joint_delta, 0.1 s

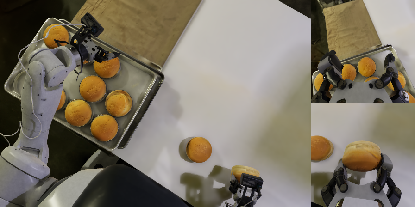R joints 22 -14 -86 -117 -2 26 -34, 312 -336 39, 77 21 -60, 29 -96 4, 89. L joints 89 -75 -112 -118 57 -25 -64, 453 347 203, 79 -22 -57, -27 -96 0, 120. Camera 227 11 1155, 13 8 -99, 52 -85 0

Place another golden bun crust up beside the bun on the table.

R569438509427551552627497
